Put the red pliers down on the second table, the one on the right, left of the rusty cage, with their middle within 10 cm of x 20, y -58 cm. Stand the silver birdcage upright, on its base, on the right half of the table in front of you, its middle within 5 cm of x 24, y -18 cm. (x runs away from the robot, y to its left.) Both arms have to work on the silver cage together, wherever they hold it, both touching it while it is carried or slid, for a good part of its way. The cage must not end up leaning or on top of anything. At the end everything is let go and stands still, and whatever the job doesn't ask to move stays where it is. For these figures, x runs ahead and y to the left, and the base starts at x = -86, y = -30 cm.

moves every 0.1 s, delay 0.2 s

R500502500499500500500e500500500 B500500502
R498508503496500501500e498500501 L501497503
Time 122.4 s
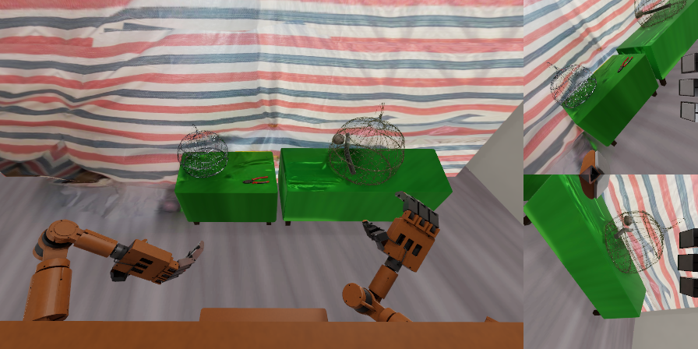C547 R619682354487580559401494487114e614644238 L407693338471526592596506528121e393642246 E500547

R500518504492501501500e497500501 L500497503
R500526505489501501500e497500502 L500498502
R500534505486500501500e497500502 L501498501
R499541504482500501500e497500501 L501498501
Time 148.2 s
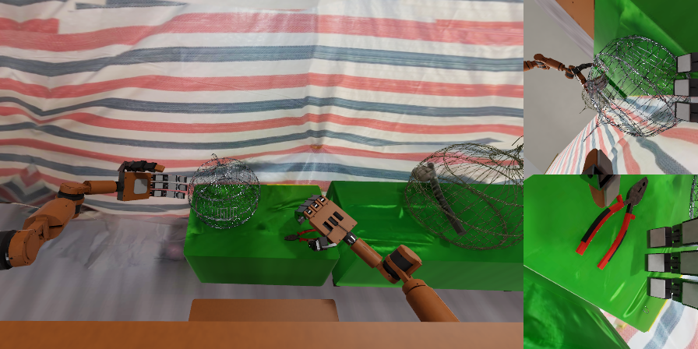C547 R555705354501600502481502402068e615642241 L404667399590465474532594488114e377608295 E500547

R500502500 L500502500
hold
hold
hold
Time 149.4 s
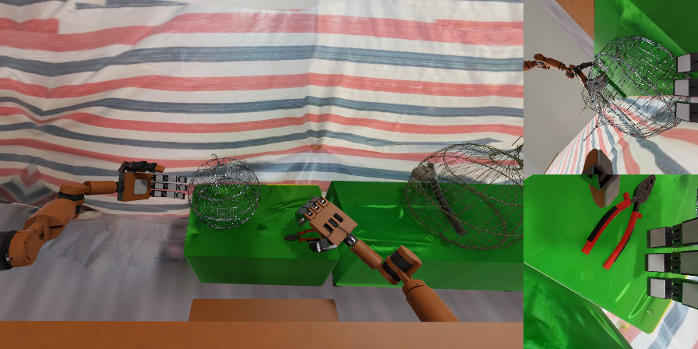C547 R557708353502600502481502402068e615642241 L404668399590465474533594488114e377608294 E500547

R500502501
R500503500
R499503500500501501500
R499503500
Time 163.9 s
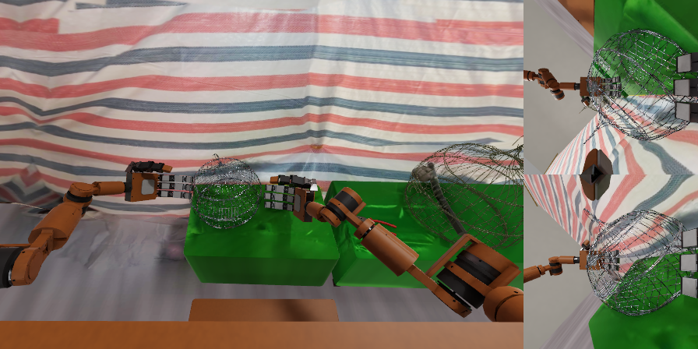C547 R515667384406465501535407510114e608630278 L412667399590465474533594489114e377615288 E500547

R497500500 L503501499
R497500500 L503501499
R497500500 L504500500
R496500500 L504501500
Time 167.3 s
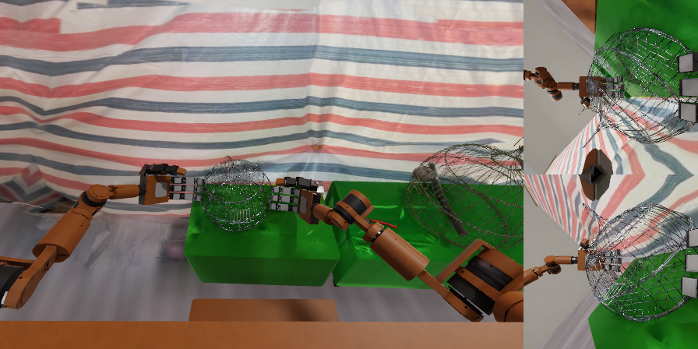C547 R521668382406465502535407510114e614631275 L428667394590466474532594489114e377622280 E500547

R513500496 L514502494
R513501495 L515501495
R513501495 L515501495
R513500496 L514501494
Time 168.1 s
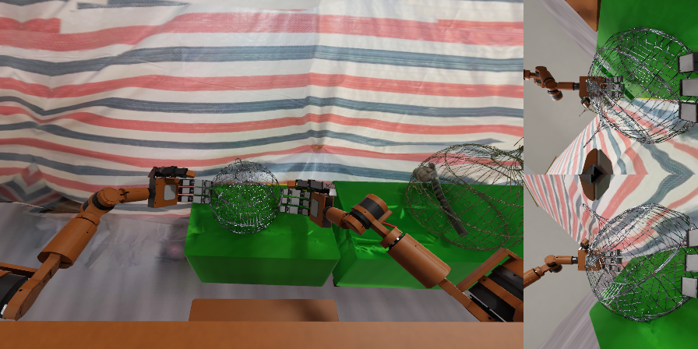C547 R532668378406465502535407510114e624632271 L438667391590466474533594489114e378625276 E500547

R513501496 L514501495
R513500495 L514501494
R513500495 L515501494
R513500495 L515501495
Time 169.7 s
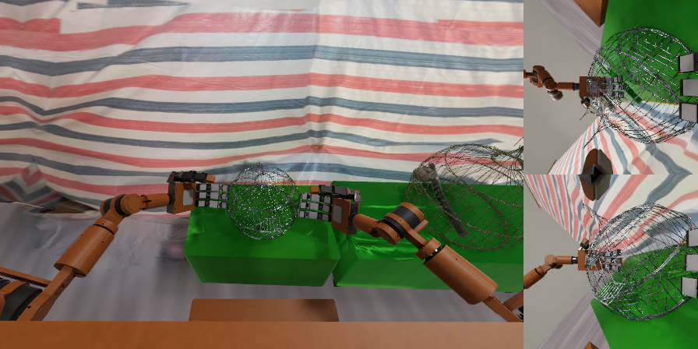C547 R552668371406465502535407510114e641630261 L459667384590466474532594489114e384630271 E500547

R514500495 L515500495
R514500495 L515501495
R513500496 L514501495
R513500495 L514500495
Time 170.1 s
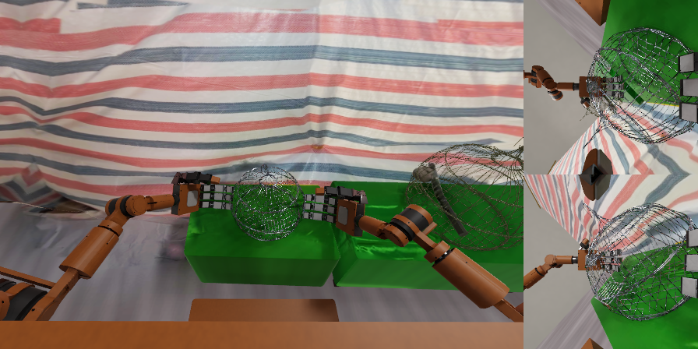C547 R557668370406465502535407510114e645629259 L464667382590466474532594489114e386631271 E500547

R513500495 L514501495
R509500497 L511501496
R509500497 L510500496
R511500496 L513500495
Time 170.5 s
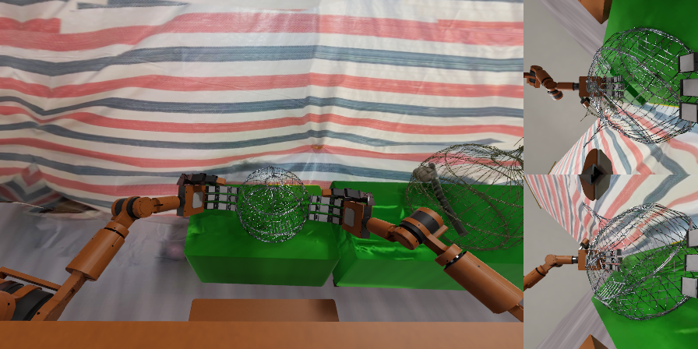C547 R563668368406465502535407510114e650628256 L469668381590466474532594489114e389632270 E500547

R513500496 L515501495
R513500496 L514501495
R512500496 L513500495
R512500496 L513500495
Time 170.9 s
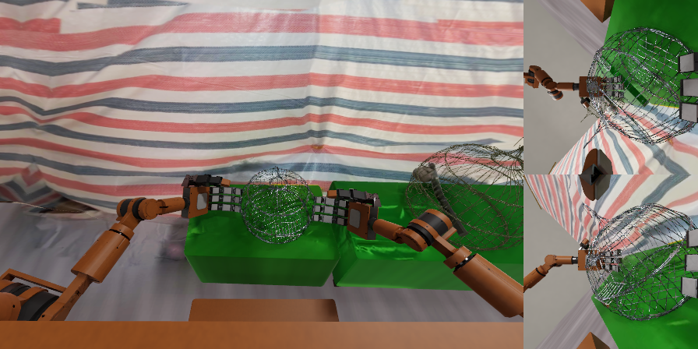C547 R568668366406465502535407510114e653626254 L474668379590466474532594489114e392633269 E500547

R512499495 L514500495
R508499497 L510501496
R509499498 L498500499
R511499498 L489499501
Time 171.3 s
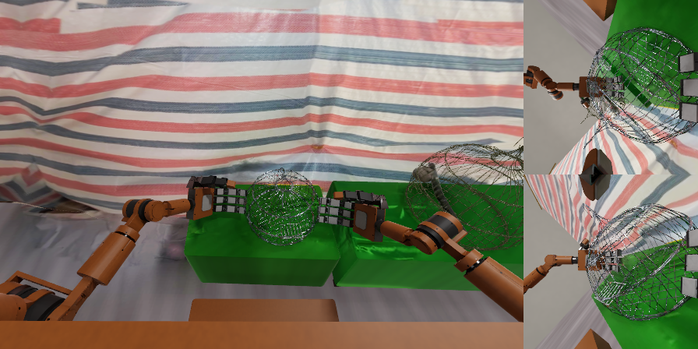C547 R573668365406465502535407510114e657624251 L479668377590466474532594489114e395634268 E500547

R514499498 L487498502
R509499499 L491499501
R512488496 L488489499
R517478493 L482478497
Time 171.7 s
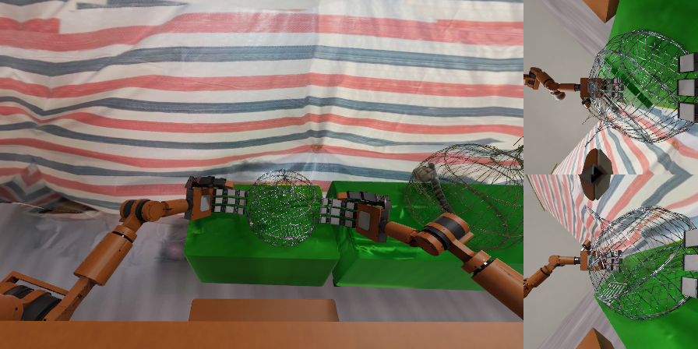C547 R575667363407464501536407510114e659622249 L477667377590465473533594488114e392634267 E500547

R519468487 L478468492
R517461483 L479462487
R514461481 L482463484
R512465482 L485466483
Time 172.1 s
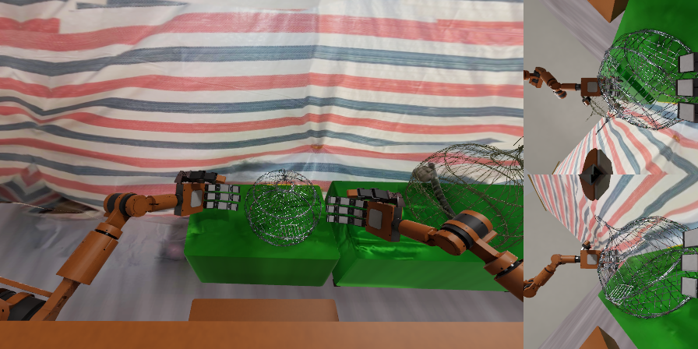C547 R581656359406465500535407510114e666617246 L470656374590465473533594489114e386633266 E500547

R507481489 L492482490
R503496497 L497497497
hold
hold
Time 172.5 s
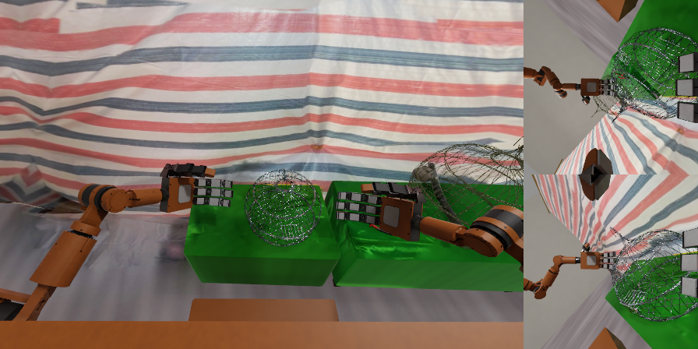C547 R586644354406465501535407510114e673610241 L464644370590465474533594489114e378631264 E500547

hold
hold
hold
hold
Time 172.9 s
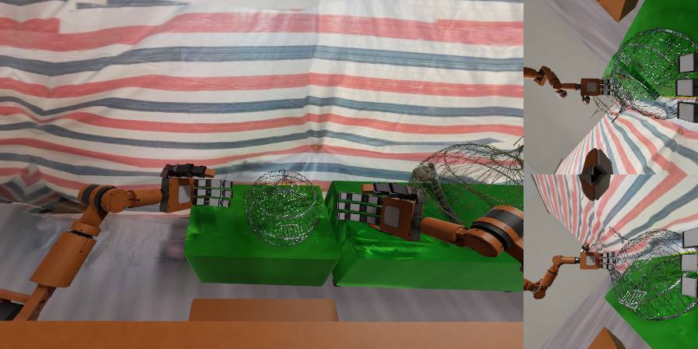C547 R586644353406465501535407510114e673610241 L464645370590465474533594489114e378631264 E500547

hold
hold
hold
hold
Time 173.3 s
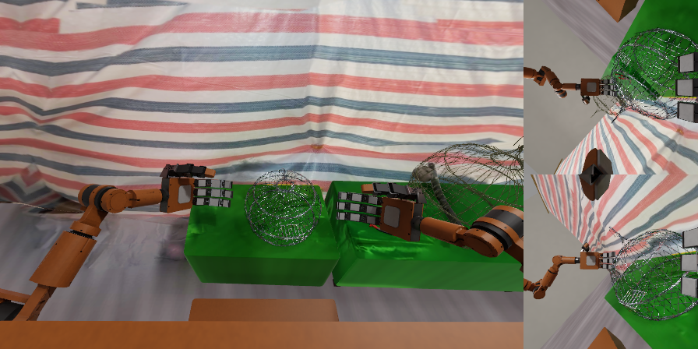C547 R586644353406465501535407510114e673610241 L464645370590465474533594489114e378631264 E500547

hold
hold
hold
hold
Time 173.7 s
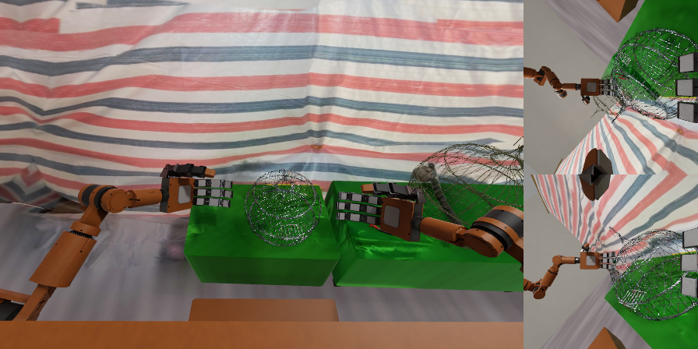C547 R586644353406465501535407510114e673610241 L464645370590465474533594489114e378631264 E500547

done
